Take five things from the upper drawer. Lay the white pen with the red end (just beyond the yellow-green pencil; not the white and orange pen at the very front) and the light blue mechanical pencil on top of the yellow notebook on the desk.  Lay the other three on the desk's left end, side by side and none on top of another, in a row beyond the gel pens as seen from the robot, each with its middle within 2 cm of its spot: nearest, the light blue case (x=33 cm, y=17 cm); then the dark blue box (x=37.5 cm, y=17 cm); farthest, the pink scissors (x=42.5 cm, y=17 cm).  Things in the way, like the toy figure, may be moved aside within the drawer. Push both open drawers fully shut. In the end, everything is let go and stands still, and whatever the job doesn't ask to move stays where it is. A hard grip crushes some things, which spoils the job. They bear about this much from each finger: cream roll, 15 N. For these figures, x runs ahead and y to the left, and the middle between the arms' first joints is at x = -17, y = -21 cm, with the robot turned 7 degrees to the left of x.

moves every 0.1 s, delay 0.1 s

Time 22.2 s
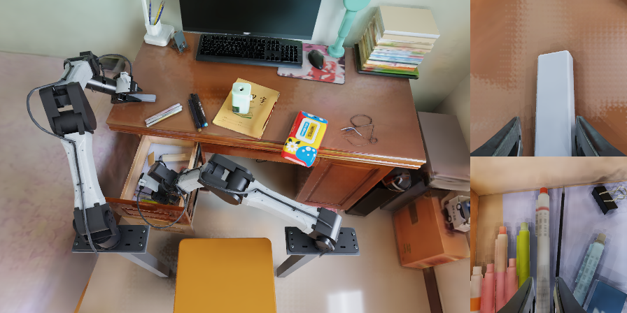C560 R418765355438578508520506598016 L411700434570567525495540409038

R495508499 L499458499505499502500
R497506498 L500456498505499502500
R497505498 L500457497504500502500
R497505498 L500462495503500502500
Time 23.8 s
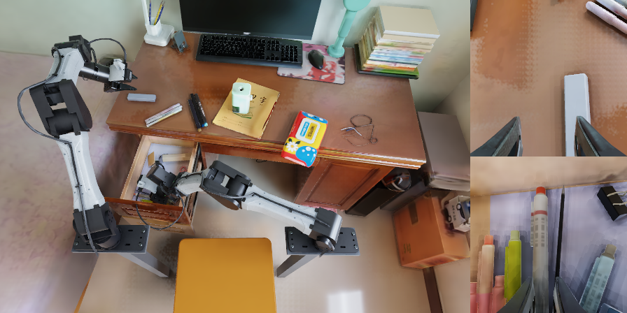C560 R416769356437577509520505598016 L411685433569567529494546411038

R502506496 L500504498
R502506496 L500504499
R503506496 L500504499
R503505496 L500504499
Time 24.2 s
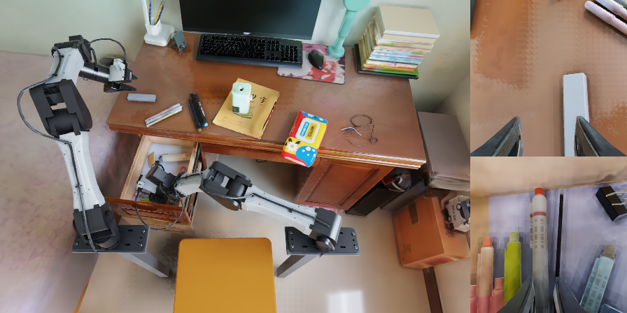C560 R416769356437577510522505597016 L411685433568567529494545411038

R503505496 L500504499
R503505496 L500503499
R503505496 L500503500
R503505497 L500502500
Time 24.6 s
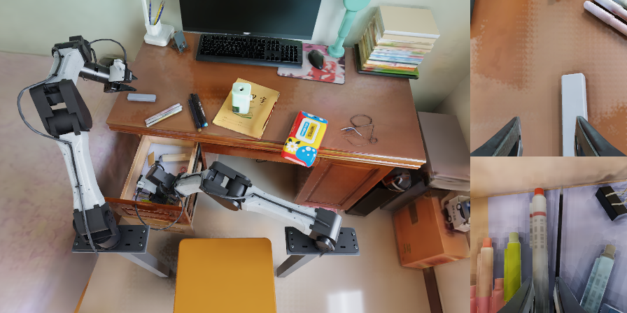C560 R416769356437577510522505597016 L411685433569567529494545411038

R503505497 L500502500
R503505497
R503505497
R503505497
R503505497
R503504497
R503504497
R503504497
R503504497
R503504497
R503504497
R503503497500499499484
R503502497500499499484
R503502498499499499491
R504501498499499499491
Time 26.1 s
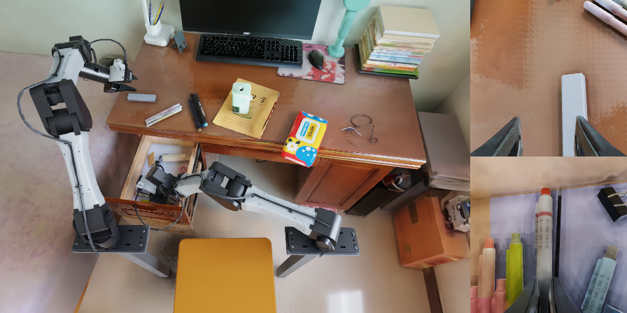C560 R415769356437577510522505598010 L411685432569567529494545411038

R503494498499499499491
R504488498
R503479499
R500469502
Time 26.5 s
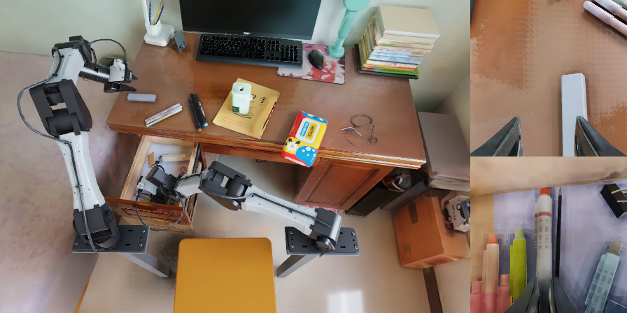C560 R417769354438578509521505598010 L411685432569567529494545411038

R496452505
R492436507
R487438511503501504491
R479442514504501508491
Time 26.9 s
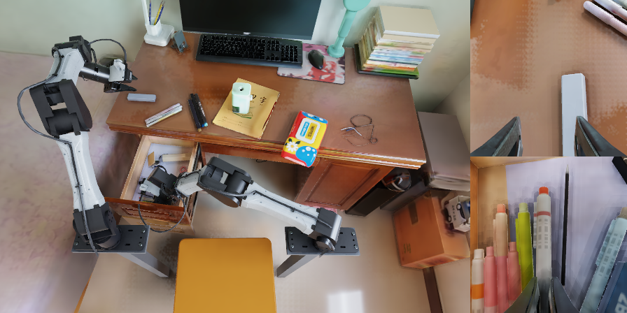C560 R423767351445583505521508597010 L411685432569567529494545411038

R474445518505501510491
R474445520505501510491
R473445519505501510491
R473445520505501510491
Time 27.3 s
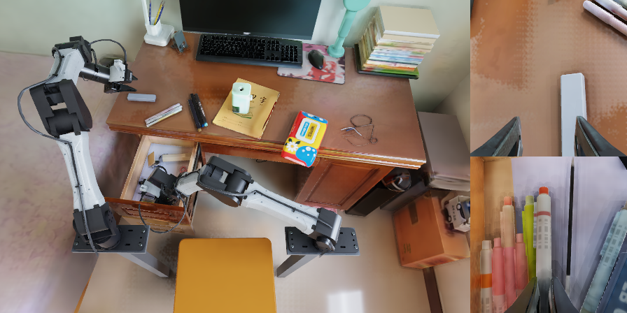C560 R423767350445584505521508598010 L411686432569567528494544411038

R474448519505501510491
R479456517504501509491
R485469513503501506491
R492484508502501504491
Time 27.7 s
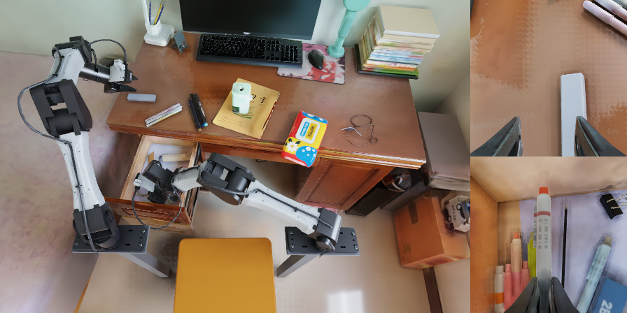C560 R417755353439579508520506598010 L411686432569567528494544411038

R497495505
R499499504
R500500504
R500500504
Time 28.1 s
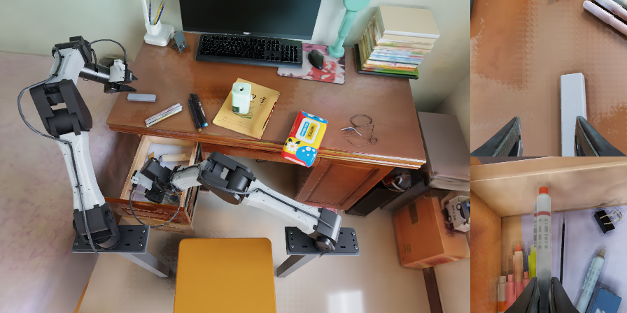C560 R416754353438578508520506598010 L411686432569567528494544411038

R500500504
R500500503
hold
hold
hold
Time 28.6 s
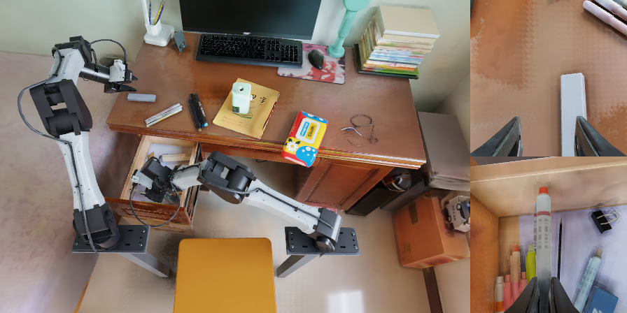C560 R416754354438578509521506598010 L411686432569567528494544411039

hold
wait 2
R508492501502500499491 L500499489498492499500
R516483502503501499491 L499498478496484497500
R524476503503502498491 L500493466492478496500
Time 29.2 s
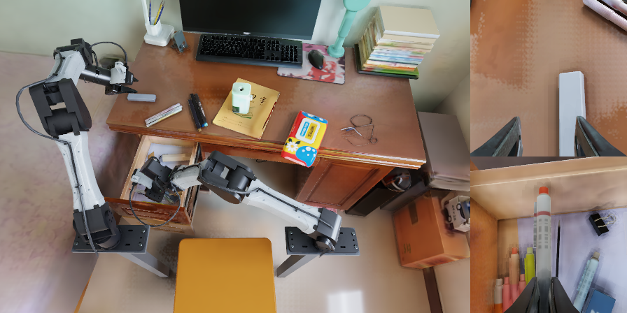C560 R417752354438578510521504598010 L411691430568567530498543410039

R525471505504502498491 L499479465492475496500
R526471505505502497491 L497477467492473496507
R528475504505501496491 L495485467490472496507
R529478503505501496491 L494494467489471496500
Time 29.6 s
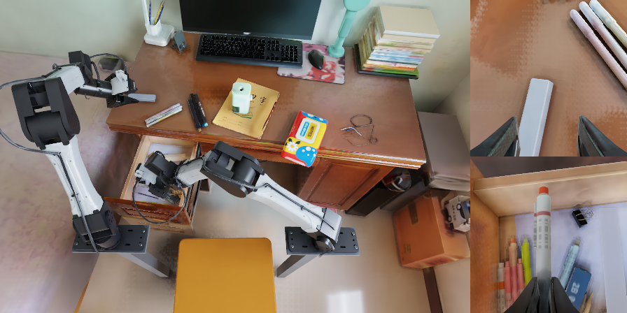C560 R424741356438577515524501597010 L413688419563566541519538410045

R530479503505501496491 L493498467489470496500
R530478503506501496491 L493499468489470496500
R530477503506501496491 L493500469490470496500
R530477503506501497491 L494502471491470496500
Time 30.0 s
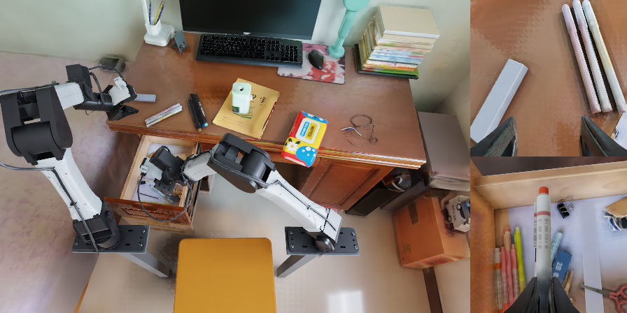C560 R431732357440578520527495596010 L412689410553568550544529415045

R530478503505501497491 L495505471491470496500
R531479504505501496491 L495507471491470497500
R532480504504501496491 L497509472491470497500
R532481504504501495491 L497511474491470497500
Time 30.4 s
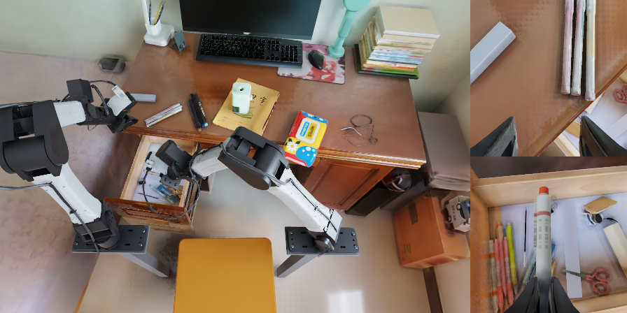C560 R438722359441576526529490595010 L412693401541571557566519427045

R533482504504501495491 L495512475492469497500
R534483504504501495491 L494514475492469497500
R535485504503501495491 L494515475493468498500
R535486505503500495491 L494517477493468498500
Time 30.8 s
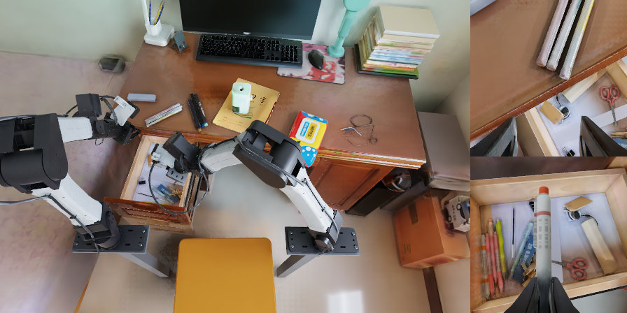C560 R446712362442575531531486594010 L413699393529576558583511445045

R535486505503500495491 L493518477494468498500
R535488505502500495491 L492520478494468498500
R535488506502500495491 L492520479494468498500
R535490507501499495491 L493520481495468498500
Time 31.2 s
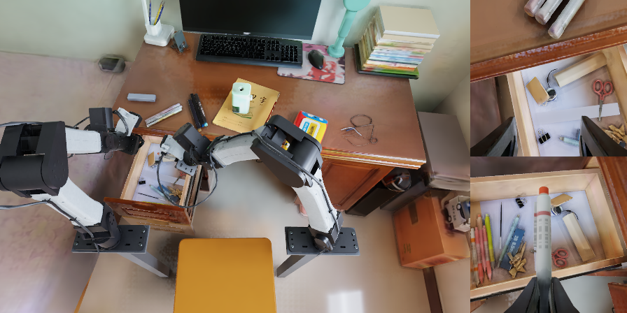C560 R455704366443575535533482593010 L414708386516581557594504467045

R535491507501499495491 L493521481495467499500
R534492507500498495491 L493525480494467499500
R533493506499497495491 L492528479493466499500
R532495507498496496491 L491528481494466499500
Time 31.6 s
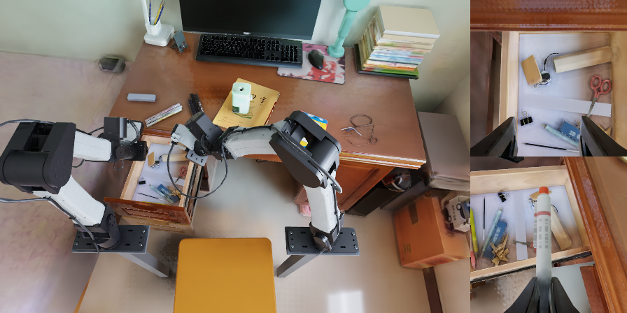C560 R464697372446575539536479591010 L416715381505585553600500492045

R531496507498496497491 L492528482495466499500
R531499507498495497491 L492528484495467499500
R530501506497495497491 L493527484495467499500
R530503507497495497491 L493526487496467500500
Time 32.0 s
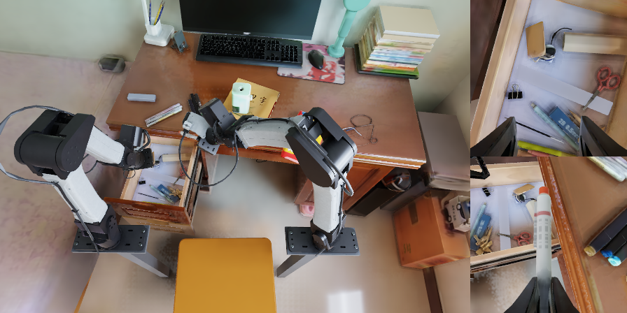C560 R474692379447575540537477590010 L417727374494590542598498519045

R529504507498495498491 L495523493498467500500
R529505508499495498491 L497522499500467500500
R529507508498495498491 L498522501500467500500
R528509508498496497491 L498524500499468500500
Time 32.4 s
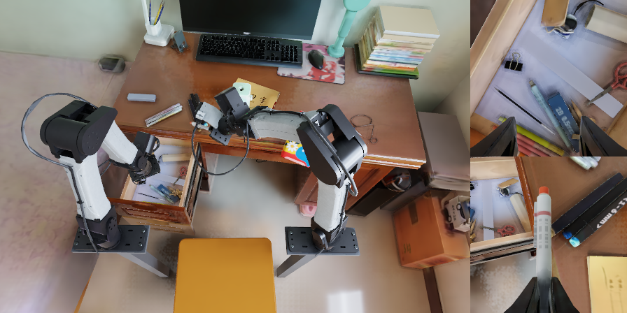C560 R483689387448574542538475589010 L418737371485594531590499545045

R528511509499496497491 L499524500499468501500
R526510510499496498491 L500525501499468501500
R526511510500496498491 L501525502499469501500
R525512511500496498491 L498515504501476501500
